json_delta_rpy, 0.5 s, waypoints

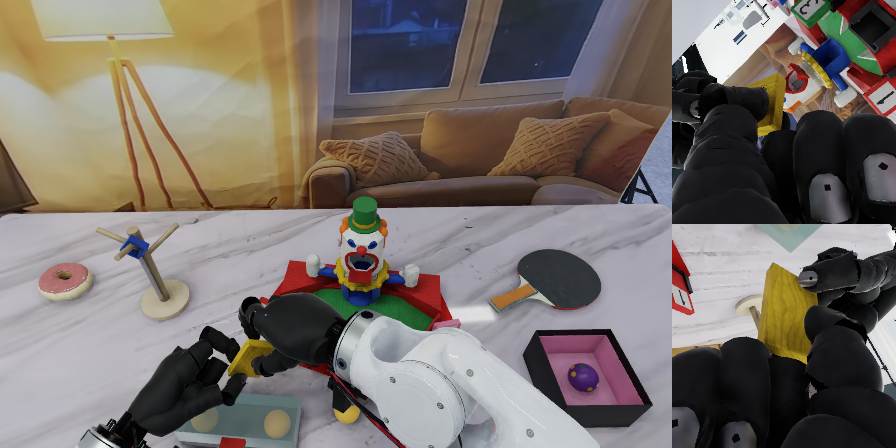R 366 98 205, -14 67 -72, -98 -22 -2, 24, tips -55 -112 190, -44 -145 199, -50 -116 104, -25 -109 113, -14 -106 107. L 360 124 172, 23 -97 0, 97 23 1, 9, tips -14 127 204, -4 132 198, -23 116 122, -2 109 119, 11 106 111. Camera 82 -8 695, 72 1 -69, 0 -100 -1

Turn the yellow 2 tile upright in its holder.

{"right": {"position": {"x": 7.9, "y": -44.2, "z": 53.9}, "rotation": {"roll": 1.1, "pitch": 7.1, "yaw": 1.7}, "grip": 0.30, "thumb": {"thumb_x": 0.5, "thumb_y": -0.4, "thumb_z": -0.1}, "index": {"index_x": 0.4, "index_y": 0.7, "index_z": -0.4}}, "left": {"position": {"x": 28.4, "y": -9.5, "z": -11.2}, "rotation": {"roll": 8.6, "pitch": -9.8, "yaw": 4.3}, "grip": 0.00, "thumb": {"thumb_x": 0.0, "thumb_y": -0.1, "thumb_z": 0.1}, "index": {"index_x": 0.0, "index_y": 0.1, "index_z": 0.1}}}
